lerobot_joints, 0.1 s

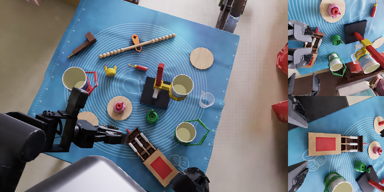R joints -2 -56 60 -130 -21 47 0, 179 -89 44, 19 46 -86, 93 -38 0, 82. L joints 32 6 12 -134 22 75 -31, 232 126 109, 37 -62 -69, -16 -78 61, 15. Camera 165 10 941, 25 12 -96, 43 -90 0
{"right_j1.pos": -1.9, "right_j2.pos": -55.9, "right_j3.pos": 59.6, "right_j4.pos": -130.1, "right_j5.pos": -21.4, "right_j6.pos": 47.3, "right_j7.pos": 0.4, "right_grip.pos": 100, "left_j1.pos": 31.9, "left_j2.pos": 5.8, "left_j3.pos": 12.1, "left_j4.pos": -134.3, "left_j5.pos": 22.1, "left_j6.pos": 75.0, "left_j7.pos": -31.0, "left_grip.pos": 19}

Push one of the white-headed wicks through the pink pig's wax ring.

{"right_j1.pos": -1.9, "right_j2.pos": -55.9, "right_j3.pos": 59.6, "right_j4.pos": -130.1, "right_j5.pos": -21.4, "right_j6.pos": 47.3, "right_j7.pos": 0.4, "right_grip.pos": 100, "left_j1.pos": 29.5, "left_j2.pos": 0.5, "left_j3.pos": 19.4, "left_j4.pos": -130.8, "left_j5.pos": 44.7, "left_j6.pos": 81.6, "left_j7.pos": -9.3, "left_grip.pos": 18}
